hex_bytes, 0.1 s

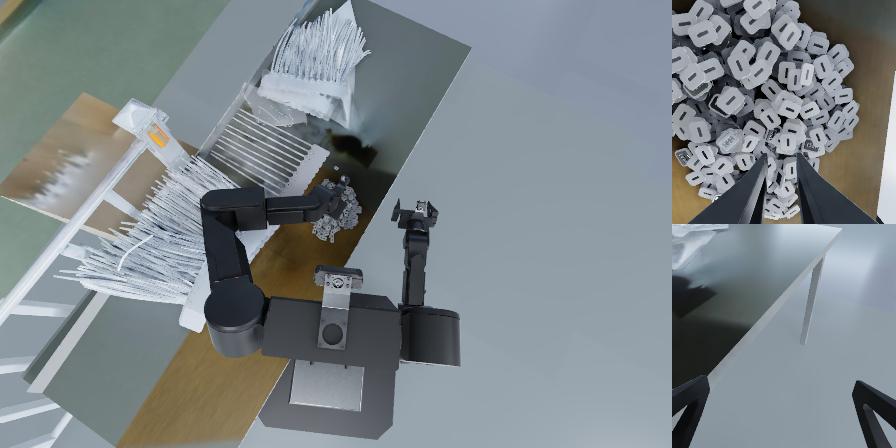R 279 1139 424, 9 36 93, 100 0 -10, 99. L 9 1157 401, 20 98 7, 82 -13 -56, 20. Camera 1212, 1 96 29, 100 -1 0

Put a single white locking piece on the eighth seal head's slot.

8008008008008008000247FA816815800800800CDD
